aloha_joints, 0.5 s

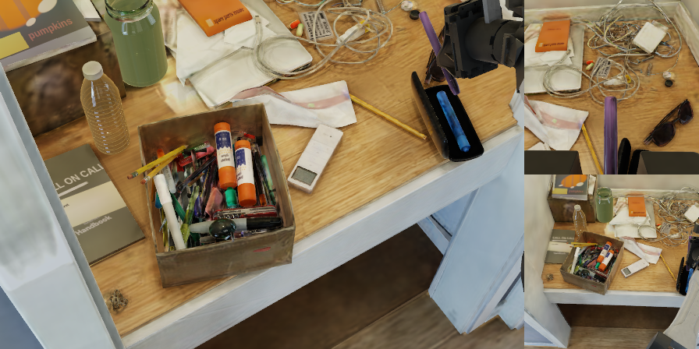R joints -27 145 148 -42 -23 -16, 589 -244 179, 82 2 -58, 0 -100 -3, 10. Camera 72 322 940, 50 -25 -83, -45 -89 0
[-0.479, 2.536, 2.581, -0.725, -0.403, -0.276, 0.13]

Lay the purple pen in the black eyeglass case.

[-0.541, 2.622, 2.559, -0.705, -0.406, -0.120, 0.00]
